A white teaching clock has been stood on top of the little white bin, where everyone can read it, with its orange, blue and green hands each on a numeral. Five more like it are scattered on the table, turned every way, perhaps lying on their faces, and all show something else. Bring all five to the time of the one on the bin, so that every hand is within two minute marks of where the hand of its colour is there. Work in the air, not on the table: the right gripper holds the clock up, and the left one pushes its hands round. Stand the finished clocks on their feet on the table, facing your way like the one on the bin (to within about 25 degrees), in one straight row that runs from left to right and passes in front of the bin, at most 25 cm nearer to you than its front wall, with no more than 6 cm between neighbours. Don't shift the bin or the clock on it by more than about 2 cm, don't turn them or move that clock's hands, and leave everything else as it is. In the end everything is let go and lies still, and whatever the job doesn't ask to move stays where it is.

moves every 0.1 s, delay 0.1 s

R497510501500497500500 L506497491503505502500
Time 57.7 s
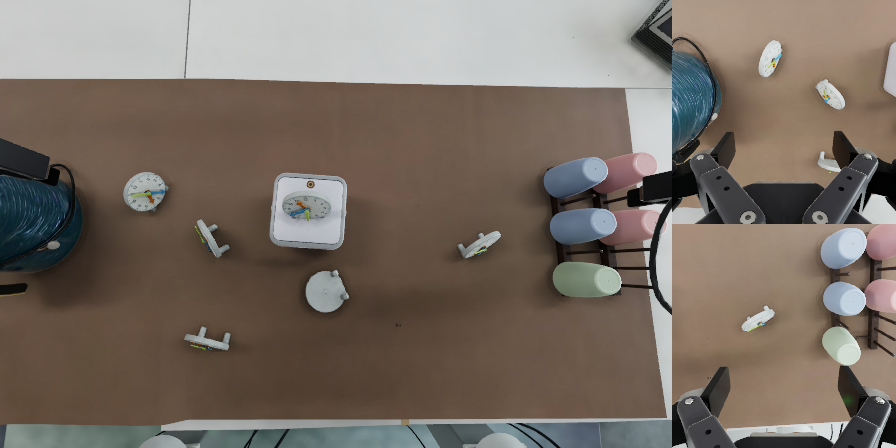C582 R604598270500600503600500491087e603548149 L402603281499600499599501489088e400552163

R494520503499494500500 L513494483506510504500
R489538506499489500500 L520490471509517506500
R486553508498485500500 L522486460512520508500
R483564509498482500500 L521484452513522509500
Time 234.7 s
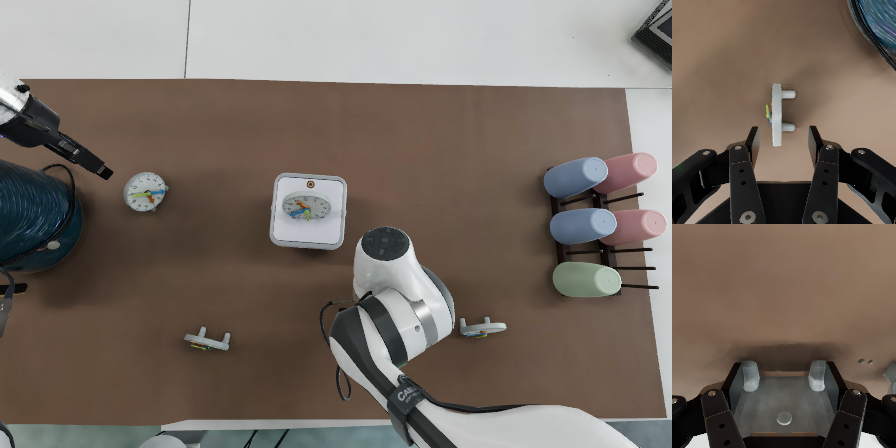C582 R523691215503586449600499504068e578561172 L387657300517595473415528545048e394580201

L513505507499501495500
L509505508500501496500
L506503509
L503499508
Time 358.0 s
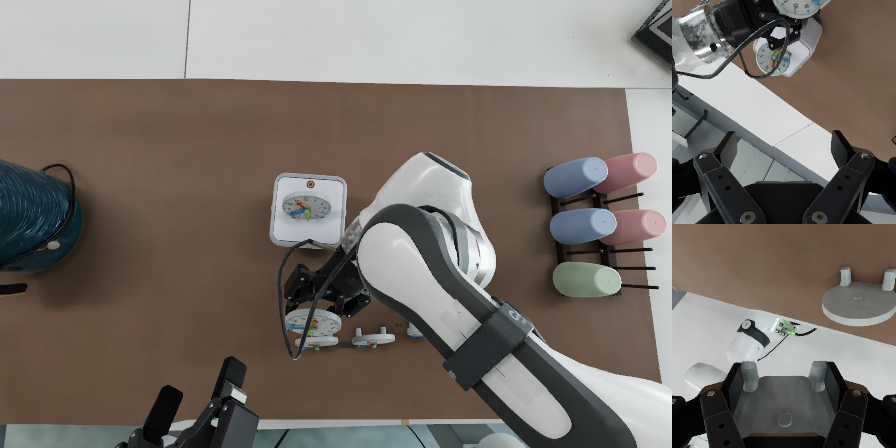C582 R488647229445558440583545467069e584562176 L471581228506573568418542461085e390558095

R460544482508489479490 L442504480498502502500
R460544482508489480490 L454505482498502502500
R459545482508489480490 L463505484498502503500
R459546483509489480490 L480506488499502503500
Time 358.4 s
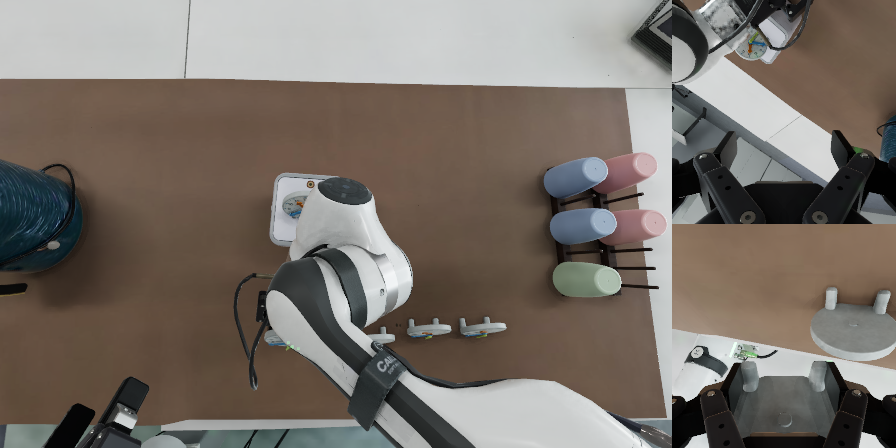C582 R479662220470573438595527486069e574568179 L451579225507573568419544461085e380566086

R459546483509489480490 L493506492499501504500
R462543484507491483490 L501506495499501504500
R466539487506493485490 L504506497498501504500
R475533494503497491490 L504505497498501504500
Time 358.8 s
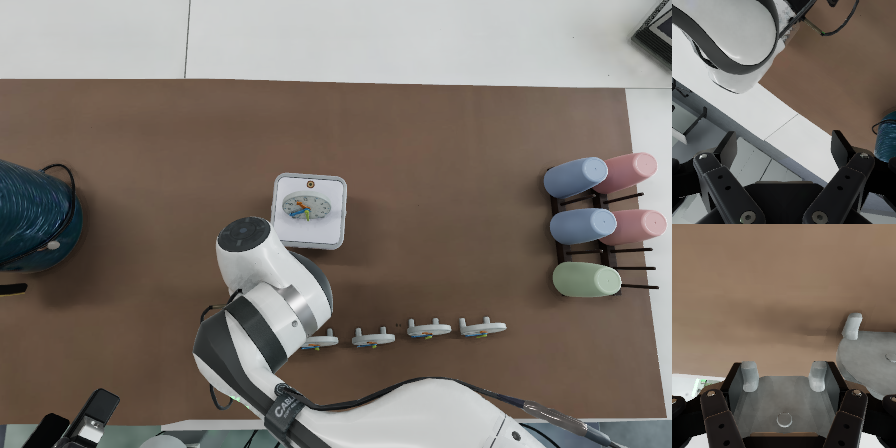C582 R469677212496582443600507503069e560579181 L445580223508573568419545462085e377570083

R481526499502500495490 L504505497498501504500
R488518504501502498490 L504504498499501504500
R493512506501503499490 L503502501500501504500
R494506505501503500490 L502500503
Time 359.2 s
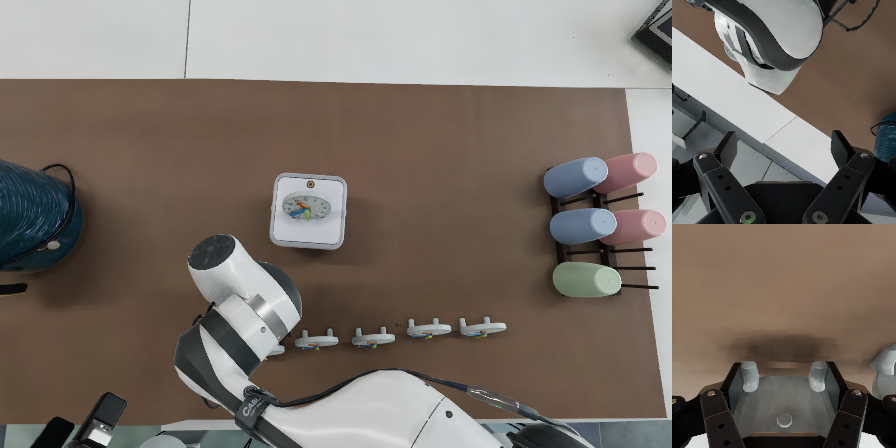C582 R463690209506583445600499508069e552589182 L445581221507574567418542462085e376570083

R494504504501503500490 L501500503
R493501503501503500490 L501500504
R492499503501503501490 L502500504
R492498503501503501490 L502500503
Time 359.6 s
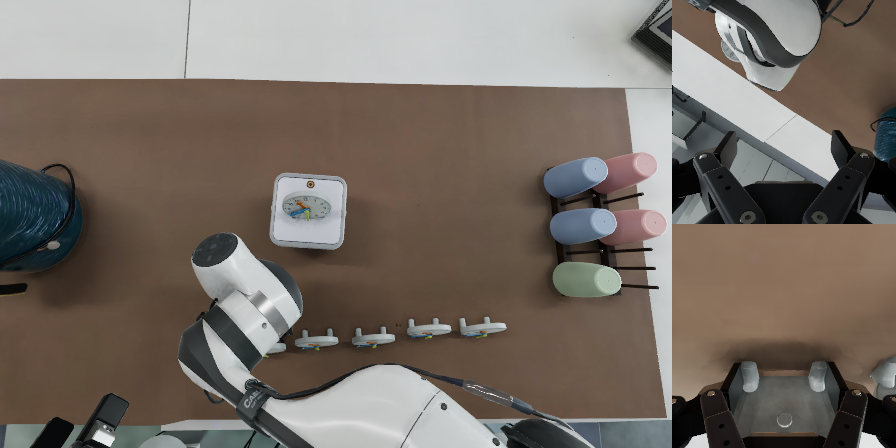C582 R464692210506583445600498508069e551590183 L445581221506574567416541463085e375570084

R492498503501503501490 L502498503
R492498503501503501490 L501497502
R492498503501503501490 L501496501
R493498502501503500490 L501496501
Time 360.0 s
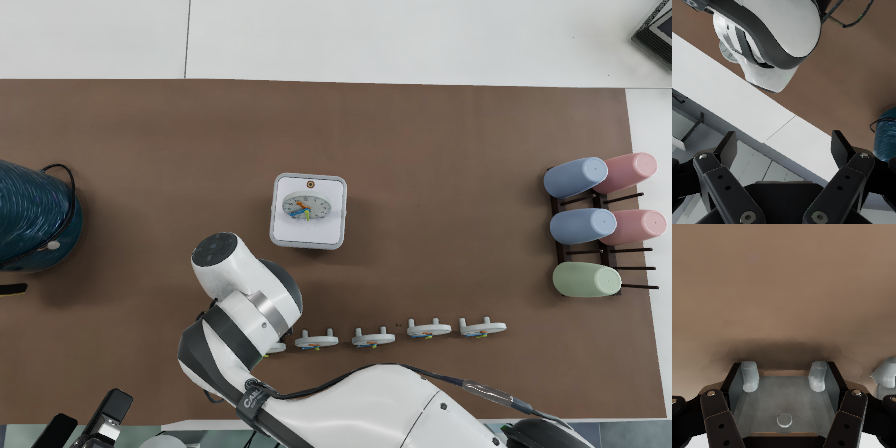C582 R464691210506583445600498508069e551591183 L446582222506574567416540463085e375569084

R494499501 L500497501
R496499500
R497499499
R498500498
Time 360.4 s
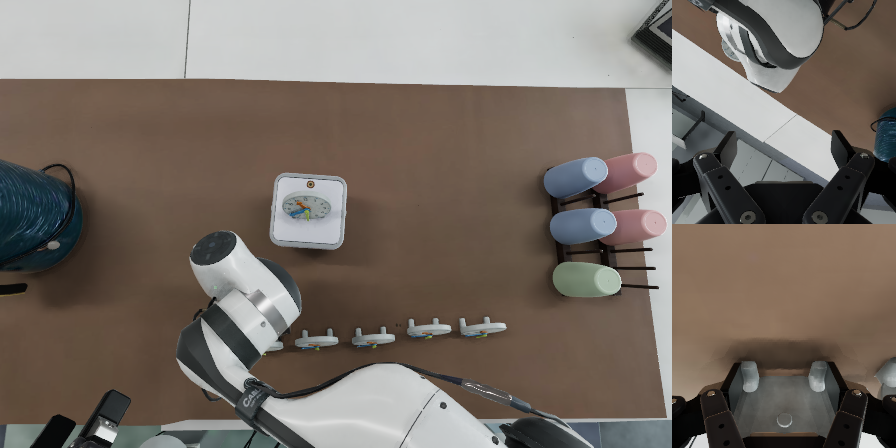C582 R462691211505584445600498506069e551591183 L446581222506574567417541462085e375569084

hold
hold
hold
R501500501500500500519
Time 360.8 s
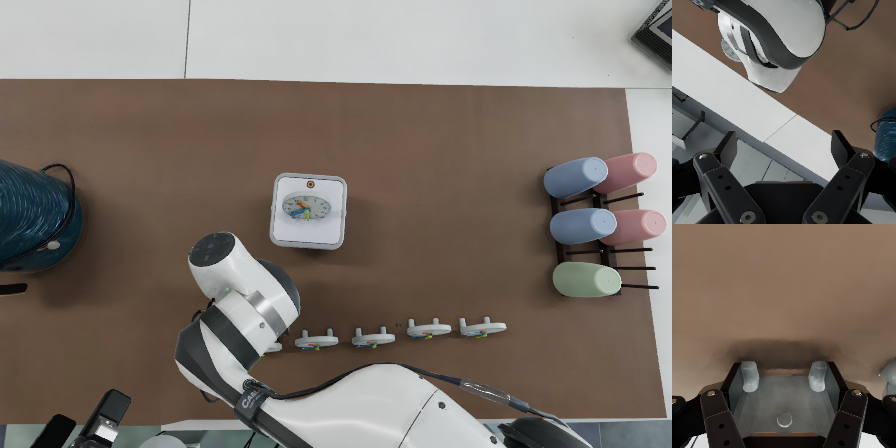C582 R462691210505584445600498505069e551591183 L446581222506574567417541462085e376569084

R501500501500500500519
R501500501500500500519
R501500501500500500513
hold
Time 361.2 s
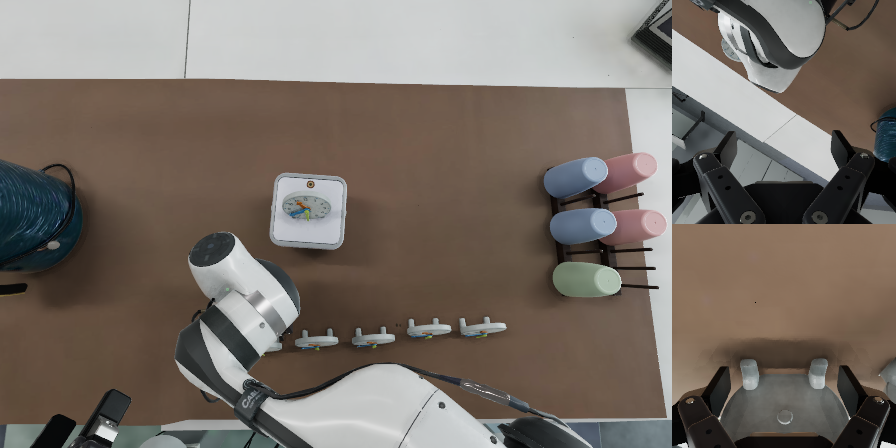C582 R462691210505584445600498505087e551591183 L446581222506574567417541462085e376569084

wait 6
R500494506
R499489513
R508477523
R517468530
R535463529
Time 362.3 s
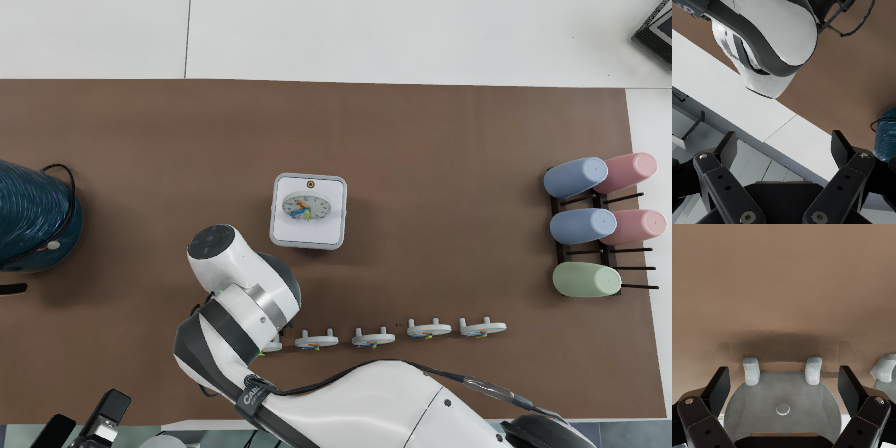C582 R462688215504584446600498505087e552591184 L446581222506574567417541462085e376569084

R550461525
R564460516
R573459508499497500500
R580459501500496500500
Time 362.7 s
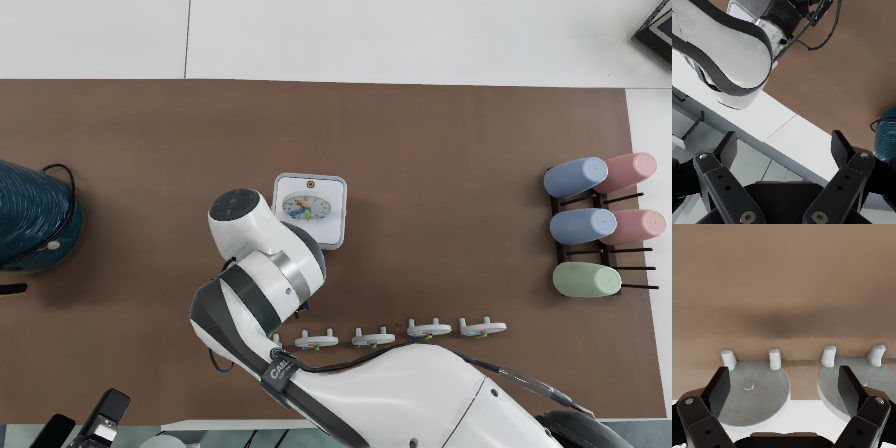C582 R473678225503584445600498503087e558587186 L446581222506574567417541462085e376569084

R584460496500497500500
R585461494500497499500
R586463493
R585464493
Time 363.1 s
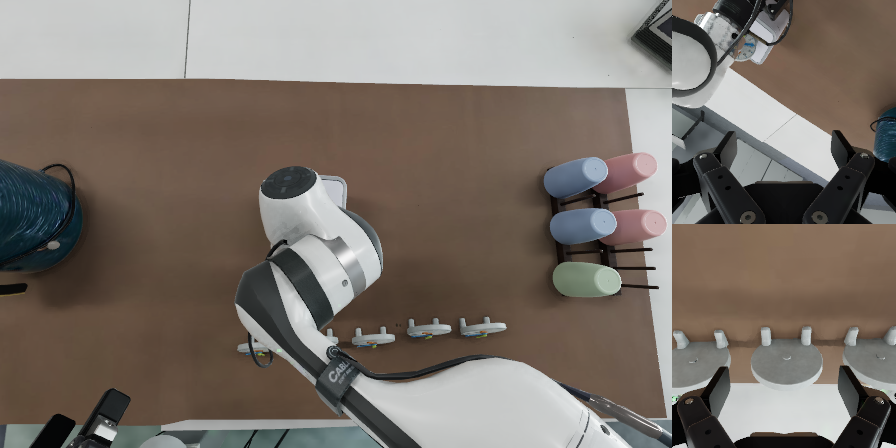C582 R493668229503584446600498503087e569574183 L446581222506574567417541462085e376569084

R583465493
R582465494
R581465494
R580465494
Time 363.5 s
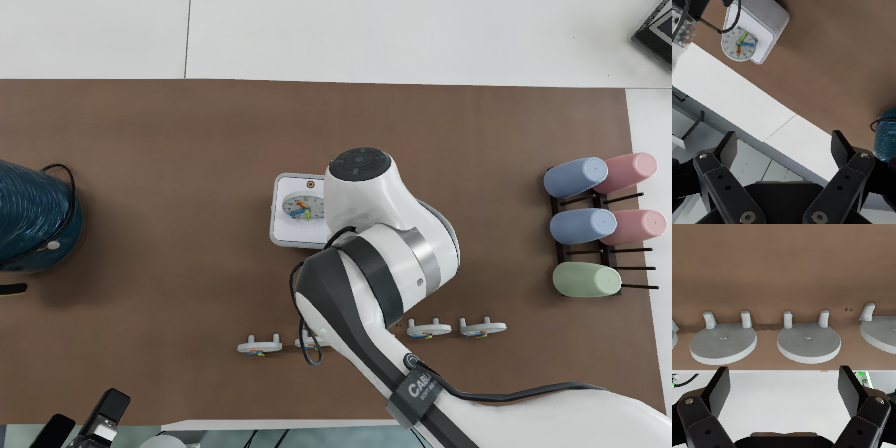C582 R515658232505584446600497504087e579564176 L446581222506574567417541462085e376569084

R579465494
R578465493499498502500
R577465493499498502500
R576465493499498503500
